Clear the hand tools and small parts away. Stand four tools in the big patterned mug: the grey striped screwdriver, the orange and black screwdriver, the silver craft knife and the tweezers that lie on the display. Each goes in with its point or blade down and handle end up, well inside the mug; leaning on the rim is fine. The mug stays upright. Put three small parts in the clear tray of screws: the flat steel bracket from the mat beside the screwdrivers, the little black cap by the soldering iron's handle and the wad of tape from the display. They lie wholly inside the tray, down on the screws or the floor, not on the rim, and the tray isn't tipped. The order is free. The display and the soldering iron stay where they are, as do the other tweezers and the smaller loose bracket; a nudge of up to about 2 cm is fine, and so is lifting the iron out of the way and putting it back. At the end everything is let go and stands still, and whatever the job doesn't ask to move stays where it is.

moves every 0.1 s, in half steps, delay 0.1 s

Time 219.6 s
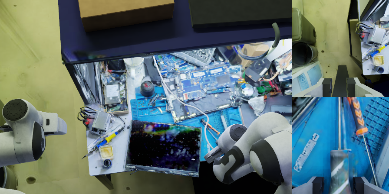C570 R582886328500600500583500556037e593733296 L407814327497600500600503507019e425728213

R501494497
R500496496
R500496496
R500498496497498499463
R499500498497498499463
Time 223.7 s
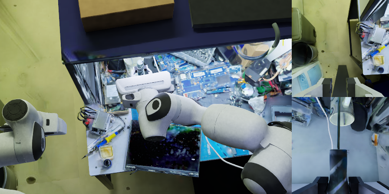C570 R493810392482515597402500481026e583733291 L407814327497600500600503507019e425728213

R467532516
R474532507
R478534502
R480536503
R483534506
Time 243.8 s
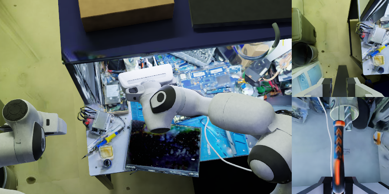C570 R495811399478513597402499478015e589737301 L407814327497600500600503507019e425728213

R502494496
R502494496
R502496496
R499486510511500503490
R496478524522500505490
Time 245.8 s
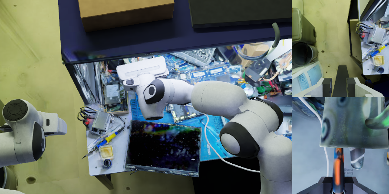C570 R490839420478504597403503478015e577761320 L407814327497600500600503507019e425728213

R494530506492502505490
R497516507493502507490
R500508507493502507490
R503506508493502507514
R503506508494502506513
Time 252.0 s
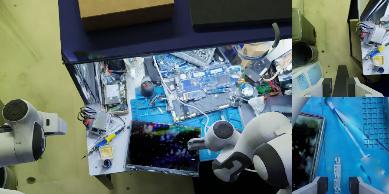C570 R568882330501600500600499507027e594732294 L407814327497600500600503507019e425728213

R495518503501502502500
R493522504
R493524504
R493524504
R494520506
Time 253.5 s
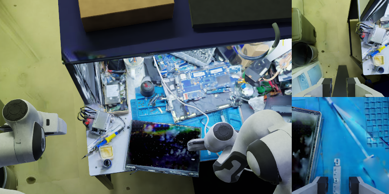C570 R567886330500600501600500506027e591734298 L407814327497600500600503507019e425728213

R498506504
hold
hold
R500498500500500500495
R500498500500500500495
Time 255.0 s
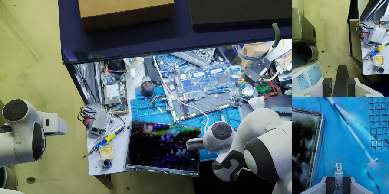C570 R567887331500600501600499507010e590735299 L407814327497600500600503507019e425728213

hold
hold
hold
R503488501
R503478501
R504442507509500504500
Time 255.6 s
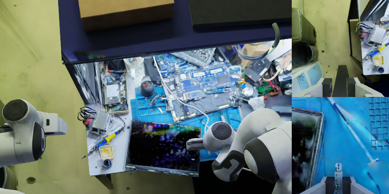C570 R566887331500600500600500507010e591735298 L407814327497600500600503507019e425728213

R508404516519498507500
R515366535532496510500
R523340547542492514500
R530340571547492515500
R535352589547492515500
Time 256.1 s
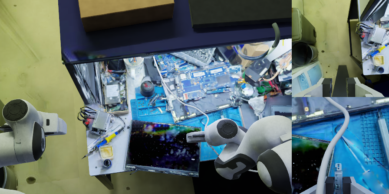C570 R565871339493599515600506507010e597728288 L407814327497600500600503507019e425728213

R537384611543492513500
R535412631538492512500
R528442650533492508500
R520462667530490507500
R511484680528488504500
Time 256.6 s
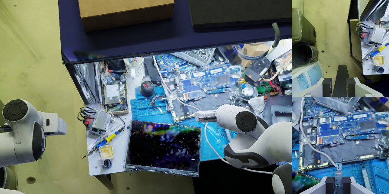C570 R569850361483590540598513512010e603725279 L407814327497600500600503507019e425728213

R505500685527488502500
R501516690526486500500
R495522692528484499500
R488522687528484499500
R485520684529484498500
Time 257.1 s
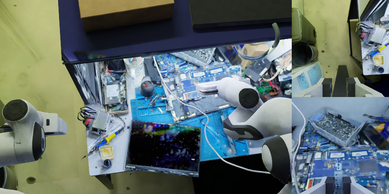C570 R570847393479581554597513519010e601732297 L407814327497600500600503507019e425728213

R486518669528484499500
R487514659528486499500e499586597
R488510642525488498500
R486506629523492500500
R487508614521496499500
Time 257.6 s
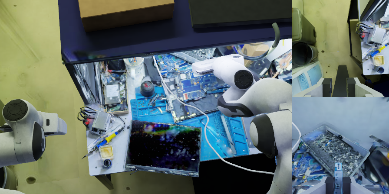C570 R567850420474573563596509528010e599746314 L407814327497600500600503507019e425728213

R484510602516498499500
R484524588511498498500
R485536578505500497500
R489548566500502493500
R496554557494504490500
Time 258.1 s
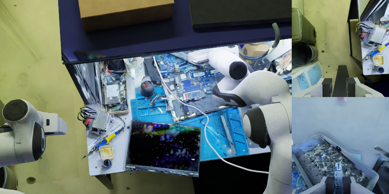C570 R564855434474569567595508530010e598757323 L407814327497600500600503507019e425728213

R500548545490506488500
R501540535488506489500
R503524527491504489500
R504514521493504493500
R504504518496502493500
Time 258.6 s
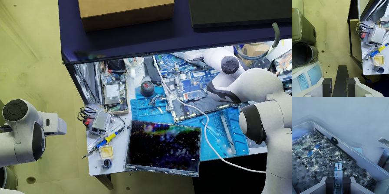C570 R563865438479575562596505526010e597764327 L407814327497600500600503507019e425728213

R505498516
R505494516
R505492516
R507492515501500497514
R506494513501500497514
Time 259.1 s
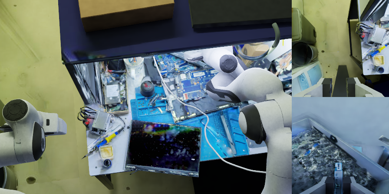C570 R563866439481577561597504526012e597764328 L407814327497600500600503507019e425728213

R505494511501500497509
R503496508
R500500504
hold
hold
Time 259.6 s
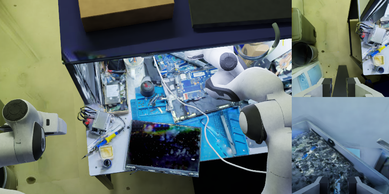C570 R563865441482577561597502526022e597764328 L407814327497600500600503507019e425728213

hold
hold
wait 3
R499490498506498501500
R500480496508494502500
R503458479515490505500
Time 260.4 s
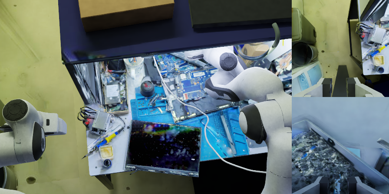C570 R563865441481576562597502526022e597764328 L407814327497600500600503507019e425728213

R511438460519486507500
R521436413511484503500
R531436369502484496500
R532450322489484486500
R529460291479484478500
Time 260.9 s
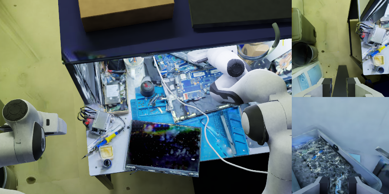C570 R565858435475570566594502534022e598759324 L407814327497600500600503507019e425728213

R516468270474482474500
R507474259473480472500
R499482257473476472500
R495486258473474472500
R490490261474470474500
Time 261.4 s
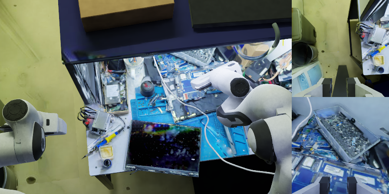C570 R565856402478582553589493546022e596741308 L407814327497600500600503507019e425728213

R487492265477468474500
R483496270478462476500
R479502275481458477500
R475508280481454477500
R474514285481450477500
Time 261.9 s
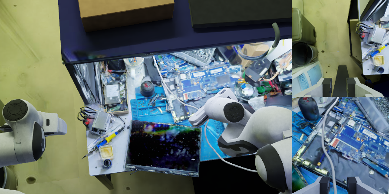C570 R559858365482591536573488567022e596729290 L407814327497600500600503507019e425728213

R472526293480444475500
R469536300478440476500
R472550319474440474500
R476562338473440472500
R491570373473448472500
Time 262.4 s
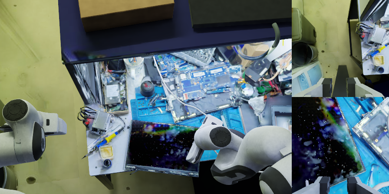C570 R550866332487598517541489591022e594726281 L407814327497600500600503507019e425728213

R501578407474456474500
R512572443478470481500
R509566466482480486500
R504546481487488491500
R504528488494494494500
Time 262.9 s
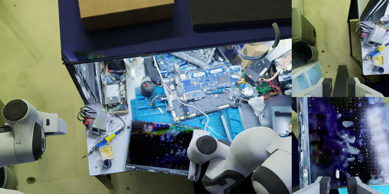C570 R548877318498600502517498599022e590728285 L407814327497600500600503507019e425728213

R504516491497496495500
R506508491
R508504490
R510504489
R508504490
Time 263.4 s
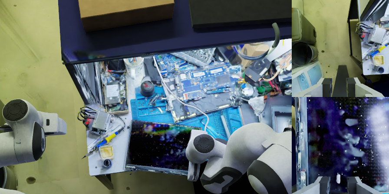C570 R548879318499600500514500599022e588730288 L407814327497600500600503507019e425728213

R506502491
R505502492
R503500493
R504500495
R504500495
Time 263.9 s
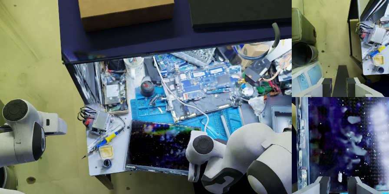C570 R548880317500600500514500599022e588730288 L407814327497600500600503507019e425728213

R503500498
hold
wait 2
R500502500
R501504502
R501510502
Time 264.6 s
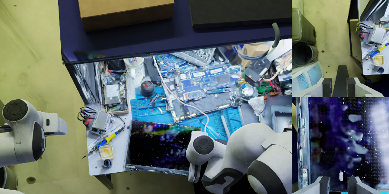C570 R549880317501600500515500599022e588730288 L407814327497600500600503507019e425728213

R498516501
R496520500499498503500
R492522503
R489522505
R488520507
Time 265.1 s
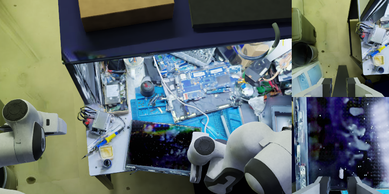C570 R551882316501600500514500599022e587731290 L407814327497600500600503507019e425728213

R486514511
R484510512
R484506512
R483504511
R483504511
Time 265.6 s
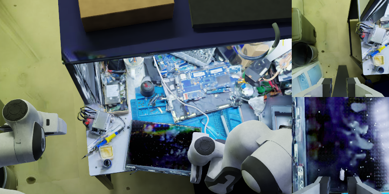C570 R551883316501600500514500599022e585732291 L407814327497600500600503507019e425728213

R486506508
R492506505
R497504502
hold
hold
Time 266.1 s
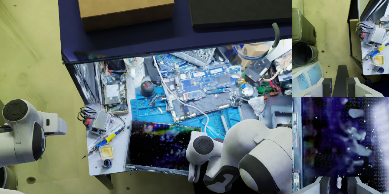C570 R549884317500600500514500599022e584733292 L407814327497600500600503507019e425728213

hold
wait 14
R502498499500498500495
R502498499500498500495
R502498499500498500495
R502500499500498500495
